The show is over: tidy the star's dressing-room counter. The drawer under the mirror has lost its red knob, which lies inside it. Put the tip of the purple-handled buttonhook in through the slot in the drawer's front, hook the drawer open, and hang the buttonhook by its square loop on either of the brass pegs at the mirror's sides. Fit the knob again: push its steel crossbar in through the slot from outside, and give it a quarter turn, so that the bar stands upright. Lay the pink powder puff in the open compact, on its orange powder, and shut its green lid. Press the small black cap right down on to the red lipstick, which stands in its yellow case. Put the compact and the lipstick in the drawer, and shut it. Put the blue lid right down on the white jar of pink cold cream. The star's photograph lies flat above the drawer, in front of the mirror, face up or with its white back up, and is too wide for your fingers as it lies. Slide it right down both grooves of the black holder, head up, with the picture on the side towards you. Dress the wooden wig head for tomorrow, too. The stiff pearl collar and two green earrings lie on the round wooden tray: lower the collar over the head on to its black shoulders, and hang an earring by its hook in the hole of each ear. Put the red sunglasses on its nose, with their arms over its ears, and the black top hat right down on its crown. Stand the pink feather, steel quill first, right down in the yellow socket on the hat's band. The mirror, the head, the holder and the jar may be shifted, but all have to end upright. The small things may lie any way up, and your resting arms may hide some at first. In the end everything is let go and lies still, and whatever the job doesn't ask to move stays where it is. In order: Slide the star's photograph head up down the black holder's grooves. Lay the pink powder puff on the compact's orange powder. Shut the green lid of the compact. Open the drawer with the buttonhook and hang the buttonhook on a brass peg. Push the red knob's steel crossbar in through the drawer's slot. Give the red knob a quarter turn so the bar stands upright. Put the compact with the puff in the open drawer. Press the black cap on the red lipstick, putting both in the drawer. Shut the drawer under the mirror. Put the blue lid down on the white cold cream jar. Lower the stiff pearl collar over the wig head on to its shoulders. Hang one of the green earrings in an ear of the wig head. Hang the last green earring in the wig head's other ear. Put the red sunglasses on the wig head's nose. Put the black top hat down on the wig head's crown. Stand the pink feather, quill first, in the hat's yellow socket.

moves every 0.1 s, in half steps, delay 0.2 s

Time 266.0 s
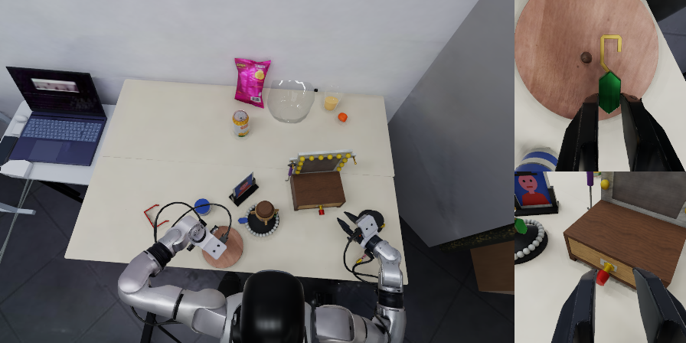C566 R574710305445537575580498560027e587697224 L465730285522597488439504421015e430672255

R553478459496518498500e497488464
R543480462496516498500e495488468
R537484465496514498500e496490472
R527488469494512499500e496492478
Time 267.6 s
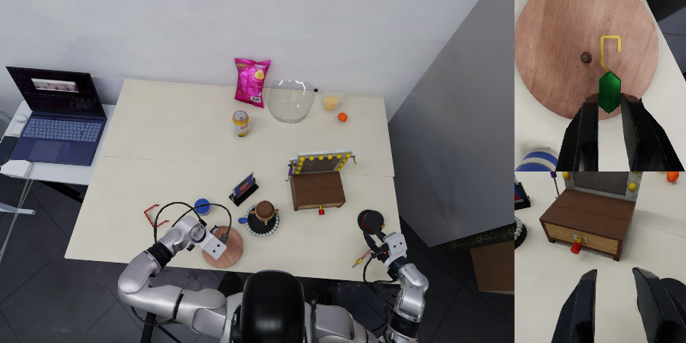C566 R589703292462542582590499543027e586693213 L465730285522597488439504421015e430672256

L512498527493488493490
L523496552486476483490
L530496566482466476490
L523496558478464476490
L525496550478464476490
L526494548478464476490
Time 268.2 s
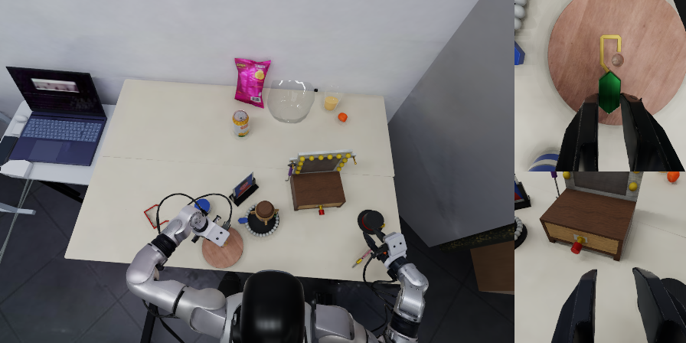C566 R589703292462542582590499543027e586693213 L470729292533593484449503414015e432678261

L526492544478464476490
L528492544480466474490
L528492540480466474490e523508528
L527492538480466474490e522504526
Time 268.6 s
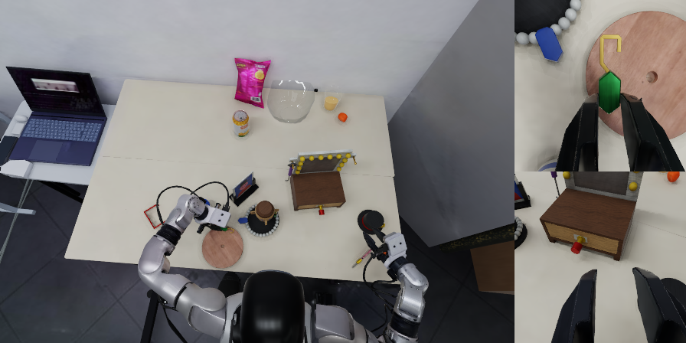C566 R589703292462542582590499543027e586693213 L474729301549585480468497405015e436683267

L527494530478466476490
L528500526476466474490
L528494526478466474490
L530490525480466474490
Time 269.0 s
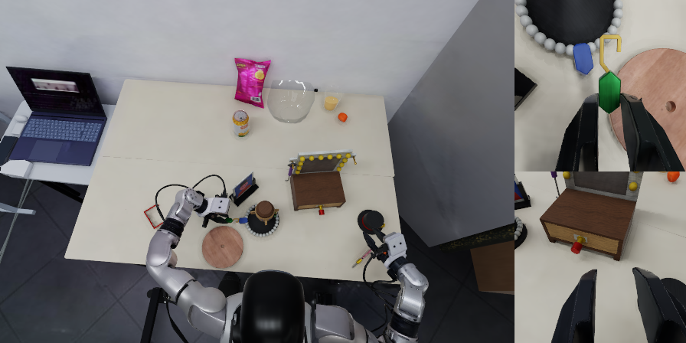C566 R589703292462542582590499543027e586693213 L478728307565574482486488402015e440685271

L528490522480466474490
L530492519478466474490
L529492515480466474490
L529490513480468474490
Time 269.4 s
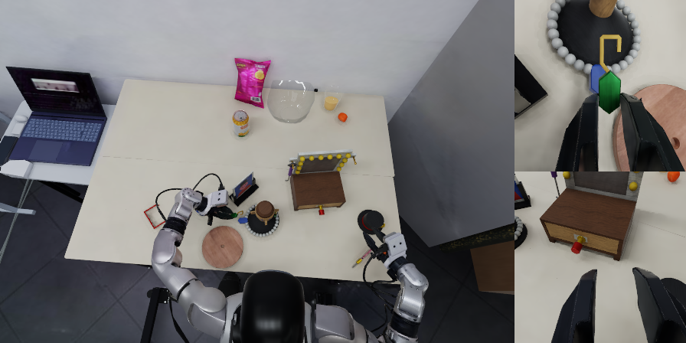C566 R589703292462542582590499543027e586693213 L482728311577562488504476403015e442688272

L529490509480468474490
L533488507479468472490
L532488503479468472490
L534486501481470472490
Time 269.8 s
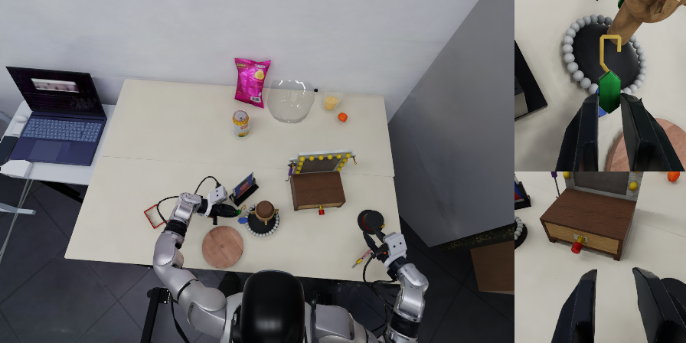C566 R589703292462542582590499543027e586693213 L486728313587550498519462409015e442691271

L532484497481470472490
L532484495481470472490
L529484491481468472490
L529482489484470473490
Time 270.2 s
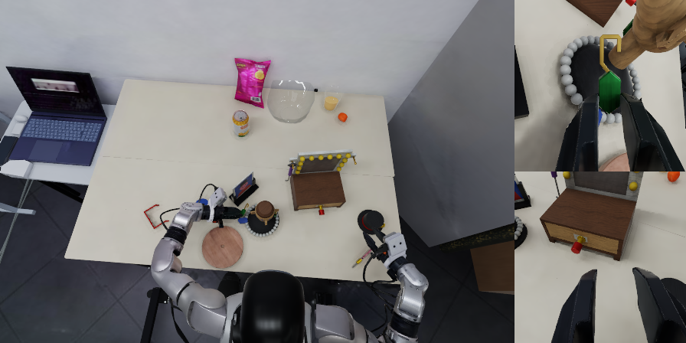C566 R589703292462542582590499543027e586693213 L490728312592537511530448420015e440694267

L521482492488480481490
L517480492493488485490
L513486491495490488490
L513490485495490488490
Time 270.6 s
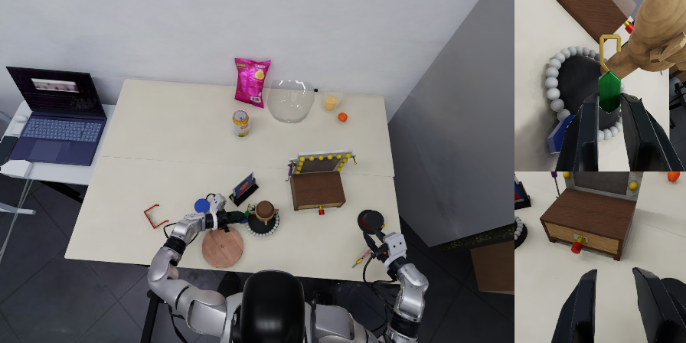C566 R589703292462542582590499543027e586693213 L493727311593527523535436432015e438697261

L515488487495490488490
L513486487495490486490
L511488489497492490490
L507488493499496494490
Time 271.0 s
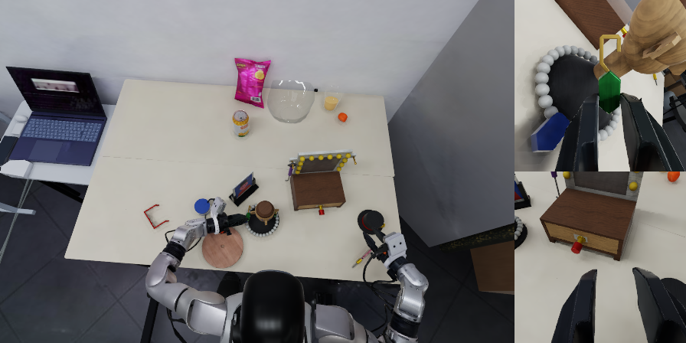C566 R589703292462542582590499543027e586693213 L494727308593523528536431437015e436698258

L508490497
L506492499
L506494497
L506494497
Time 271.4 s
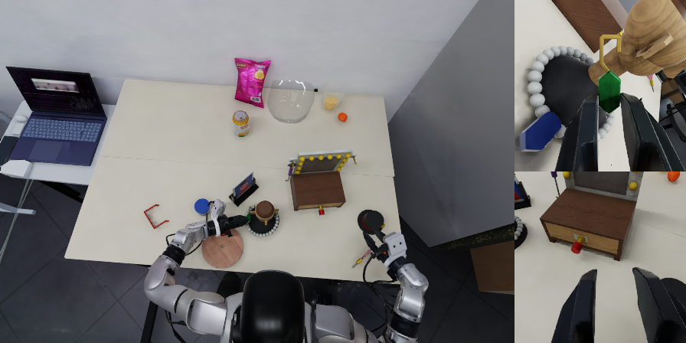C566 R589703292462542582590499543027e586693213 L494727308593522531537429439015e436698256

L506494497
L504496498
L502496500
L502498500
